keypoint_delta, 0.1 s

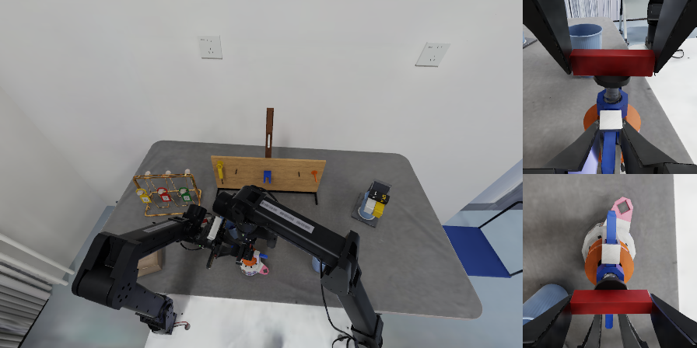R -38 673 302, -1 100 0, -25 0 -97, 58. L -66 719 310, 94 30 -19, -20 1 -98, 16. Camera 845, 1 75 67, 100 -1 0

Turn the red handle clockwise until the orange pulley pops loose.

R500500500505499513499500489 L500500500503500516497500484
